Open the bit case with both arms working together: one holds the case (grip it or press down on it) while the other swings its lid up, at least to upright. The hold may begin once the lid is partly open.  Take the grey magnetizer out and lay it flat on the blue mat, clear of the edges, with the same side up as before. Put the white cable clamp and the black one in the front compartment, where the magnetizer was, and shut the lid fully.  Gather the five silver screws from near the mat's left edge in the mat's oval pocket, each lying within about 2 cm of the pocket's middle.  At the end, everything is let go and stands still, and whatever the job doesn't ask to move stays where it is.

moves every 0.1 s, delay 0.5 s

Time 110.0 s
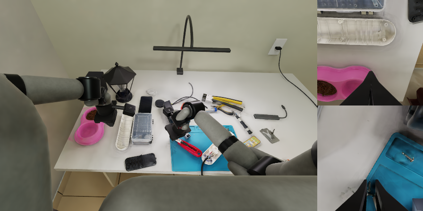C546 R518660350478597515587512548011e568594280 L453631345500600500501500400000e423528281

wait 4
R500499497
R500498494
R501499494
R503500496
R503499499e497503495
R504499499e497502496
R503500500
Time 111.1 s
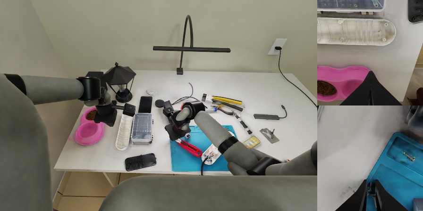C546 R517660349477596514587513548011e568594280 L453631346500600500501500400000e423528281

R503499500
R503499501
R503499501
R502499501
R502499501
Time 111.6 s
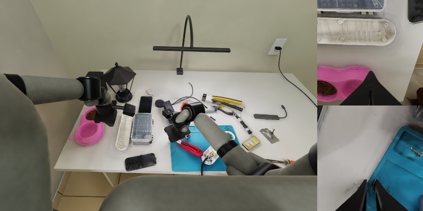C546 R517660348477596514586514548011e567596277 L453631346500600500501500400000e423528281

R502499500
R502499500
R502499500
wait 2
R503500501
R504500502
R503500502
R503500501
R503500501
R503500501
R503500501
R503500501
R502500501
R502500501
R502500501
R502500501
R502500501
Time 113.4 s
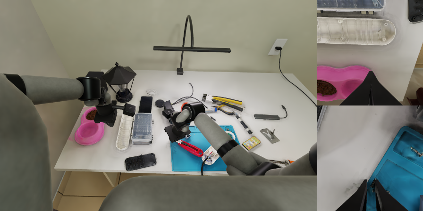C546 R517660347477596514586514549011e567596278 L453631346500600500501500400000e423528281

R502500501
R502500501
R502501501
R503502501
R503502501500500499489
R503502501500500499489
R502502500
R502501500
R502501500
R502501500
R502501500
R502501500
R502501500
R502501500
R502501500
R502501500
R502501500
R502501500
R502501500
R502501500
R502501500
R502501500
R501497500
R501494500
R500486501
R498479503
R494482505
R492489504e493502498
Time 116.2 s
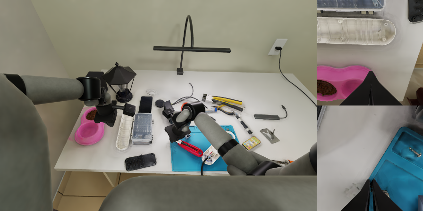C546 R517660348477596513586514549004e567595278 L453631346500600500501500400000e423528281

R491492503e493502498
R491493502501500503496
R492493503
R493493503
R494494503
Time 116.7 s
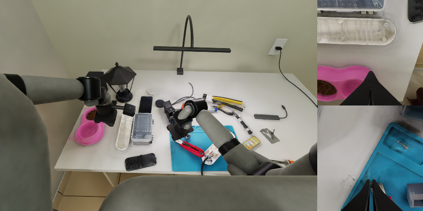C546 R520657347481597513587511548004e567596278 L453631346500600500501500400000e423528281

R496496502
R498498501
R499498501
hold
hold
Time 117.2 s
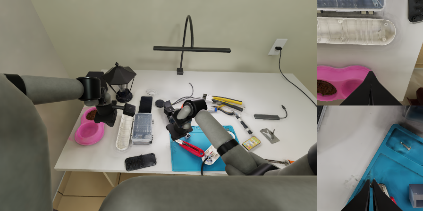C546 R519656348479597513587512549004e566596277 L453631346500600500501500400000e423528281

hold
hold
R501503499
R501507499
R503508500
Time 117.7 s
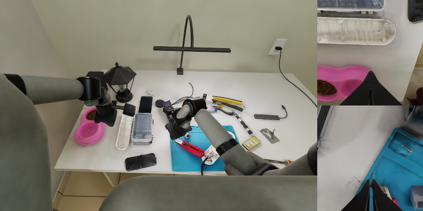C546 R518656348478597513587513549004e566596277 L453631346500600500501500400000e423528281

R505508500500499499496
R506500500501495498496
R507492500501492498496
R507486503502491498496
R507484504503490498496
R505482503502488498496
R506481505502488497496
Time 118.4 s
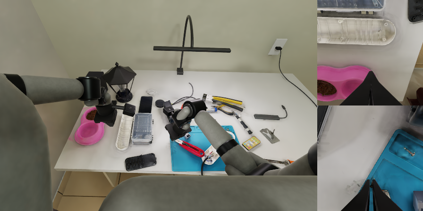C546 R518658348477596514586514549004e567596278 L453631346500600500501500400000e423528281

R514481510501488495496
R521484511500487494496
R530491514499488493496
R536497515499488493496
R538499515500488492496e515453518
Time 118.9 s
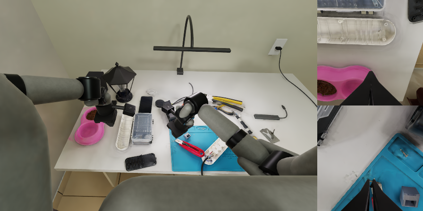C546 R520651349478597513576509564004e575588283 L453631346500600500501500400000e423528281

R538499515500488492496
R536497516500488493497
R535497516500488493497
R536499514499488493497
R536500514499488493497
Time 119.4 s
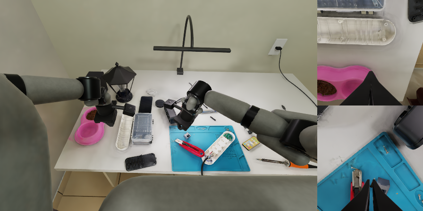C546 R528647354483598506559505581004e583570294 L453631345500600500501500400000e423528281

R533503512500488493497
R529507510500488493497
R520513505499492495496
R513515502499497497497
R501512500
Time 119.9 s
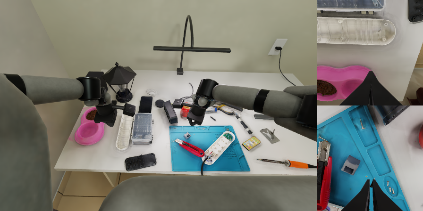C546 R543648360492600501539502592004e585555298 L453631345500600500501500400000e423528281

R499512498
R501510499
R503508501
R501507501
R501506500
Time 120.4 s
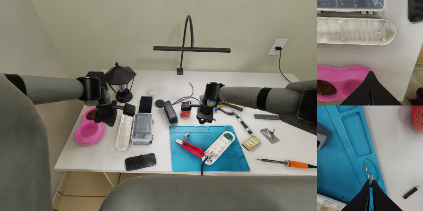C546 R554652364501600501526499597004e584552300 L453631345500600500501500400000e423528281

R502505500
R504505502
R503503502
hold
hold
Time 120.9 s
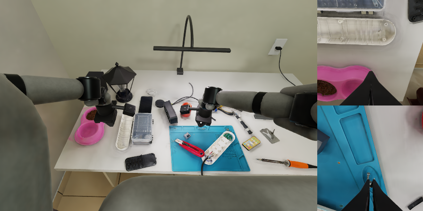C546 R554657364500600500525500597004e582555300 L453631345500600500501500400000e423528281

hold
hold
hold
R501500500500500500514
R501499500500500500512
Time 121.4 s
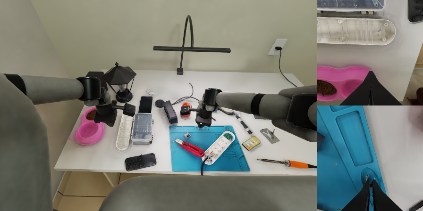C546 R554659364500600500525500597004e581556300 L453631345500600500501500400000e423528281

R501499500500500500509
hold
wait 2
R502497500
R503495501
R502494501
